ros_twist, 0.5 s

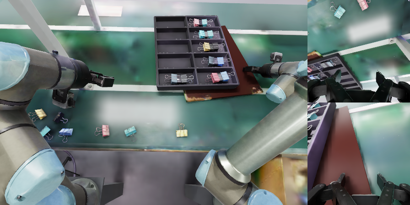R 671 -545 16, 61 17 -78, 0 -98 -21, 73. L 389 202 311, 54 -20 -82, 34 94 0, 80. Camera 79 19 748, 44 0 -90, 2 -100 1

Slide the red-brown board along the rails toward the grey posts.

right_twist: {linear: {x: 0.015, y: 0.021, z: 0.001}, angular: {x: 0.00, y: 0.00, z: -0.02}}
right_gripper: {position: 0.073}
left_twist: {linear: {x: 0.000, y: 0.000, z: 0.000}, angular: {x: 0.00, y: 0.00, z: 0.00}}
left_gripper: {position: 0.080}
